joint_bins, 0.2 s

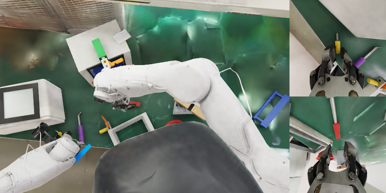R joints 13 -101 -46 -66 32 8 66, 373 -11 87, -11 -21 -97, 84 -55 2, 40. L joints 4 -35 44 -110 -76 41 39, 331 338 16, 37 24 -90, 54 -84 0, 14. Camera 179 -8 1038, 19 -7 -98, -34 -94 0

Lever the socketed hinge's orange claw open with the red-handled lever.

122 127 126 133 123 122 128 85 128 128 128 128 128 128 128 0
